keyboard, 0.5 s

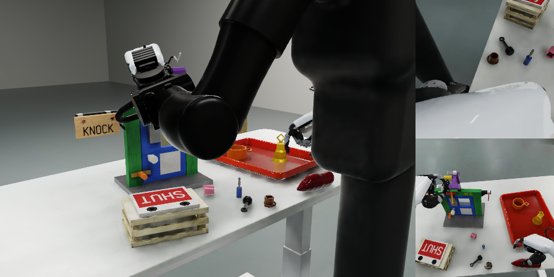R 236 285 939, -44 65 -63, -82 -1 57, 55, tips -28 97 193, -35 176 214, -42 112 160, -63 117 152, -84 123 145. L -106 82 939, 35 46 81, -40 -72 58, 20, tips 22 121 188, 24 179 198, 32 129 148, 54 134 141, 75 138 136. Camera 391, 0 25 97, 100 0 0

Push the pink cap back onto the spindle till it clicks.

R> z5 L> z17 thumb 0 -3 0 index 0 7 0
